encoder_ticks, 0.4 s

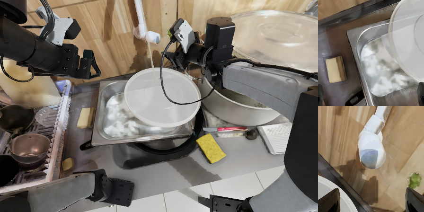R joints 21 106 73 20 -33 -28, 470 50 391, 56 80 -20, 81 -48 34, 69. L joints 12 76 97 -84 5 12, 272 273 456, 46 1 -89, -1 -100 -1, 98. Camera 34 -4 716, 50 15 -86, 15 -98 -9
2288,3255,2875,2275,1670,1733,69,2190,2915,3153,1092,2109,2183,98

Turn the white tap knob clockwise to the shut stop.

2298,3297,2911,2332,1640,1714,68,2190,2915,3153,1092,2109,2183,98
